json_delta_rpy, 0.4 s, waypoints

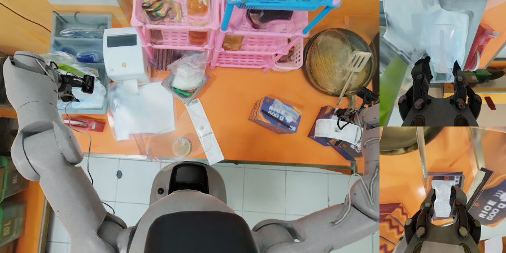R 446 -684 74, 23 -12 -97, -48 -88 0, 34. L 486 514 141, 0 -1 -100, -100 -1 0, 50. Camera 285 13 931, 10 0 -100, 4 -100 0

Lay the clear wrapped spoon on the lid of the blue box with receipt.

{"right": {"position": {"x": -1.9, "y": -2.1, "z": -2.0}, "rotation": {"roll": 0.0, "pitch": 0.1, "yaw": -0.2}, "grip": 0.43}, "left": {"position": {"x": 0.0, "y": 0.0, "z": -6.0}, "rotation": {"roll": 0.0, "pitch": -0.1, "yaw": -0.1}, "grip": 0.36}}
